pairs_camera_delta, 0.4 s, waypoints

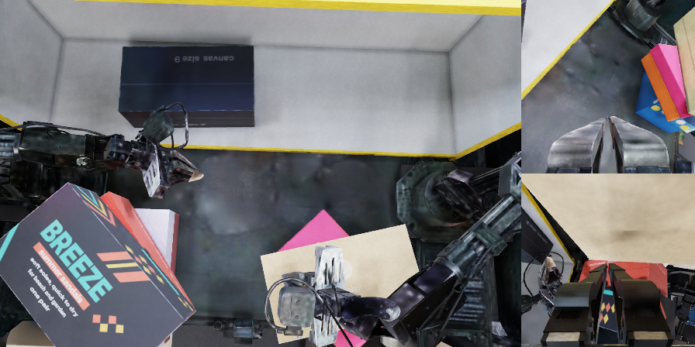R 47 188 685, -62 -5 78, -8 100 -1, 0. L -132 1 806, 82 16 55, 31 68 -66, 0. Camera 989, 0 -20 -98

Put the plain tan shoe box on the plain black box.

R: position x=+55 y=+21 z=-12 rotation rx=+2.6 ry=+1.2 rz=-3.4 | L: position x=+20 y=+17 z=-23 rotation rx=-2.2 ry=-0.9 rz=+3.3
